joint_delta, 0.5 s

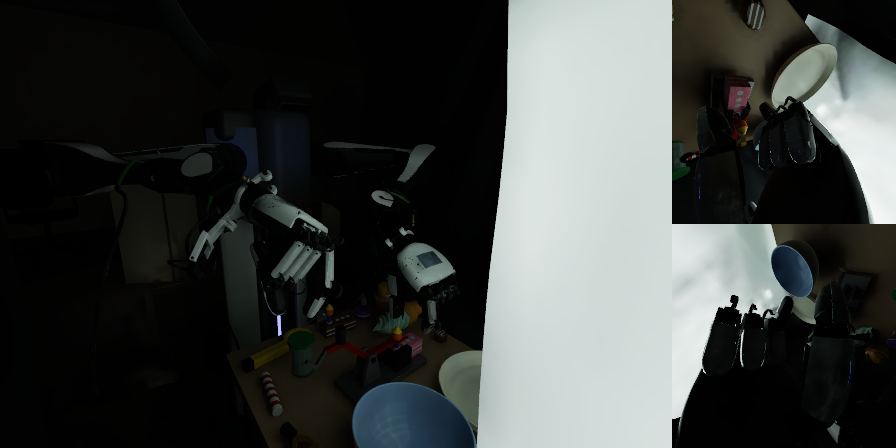R joints 0 -43 45 -46 -21 -38, 475 -184 201, 6 43 -90, -90 -36 -23, 37, tips 49 101 62, 50 40 68, 27 74 -2, 39 71 -18, 48 69 -36. L joints 18 -72 51 74 58 -28, 452 77 76, 5 -42 -90, 99 11 1, 43, tips 33 -113 65, 36 -37 73, 25 -74 9, 40 -72 -4, 57 -69 -15. Camera 821 -345 411, -81 53 -25, 55 84 0

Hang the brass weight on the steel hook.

R385592524326802534505t500499500i500501500 L500500500500500500507t500500500i500499500
